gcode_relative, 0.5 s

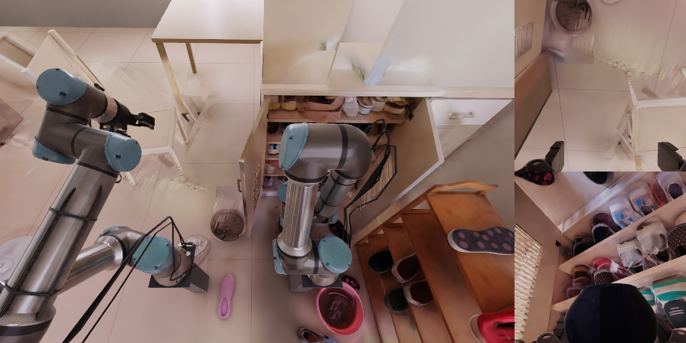R 399 -320 346, 62 -54 -57, 66 75 0, 78. L 371 368 697, 50 -2 -87, -3 100 -3, 87. Camera -181 -34 1244, 56 -1 -83, 0 -100 1

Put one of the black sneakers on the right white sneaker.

T1 G91 G1 X27.7 Y-17.7 Z-87.4 A-3.9 B-5.0 C7.9 S37.6
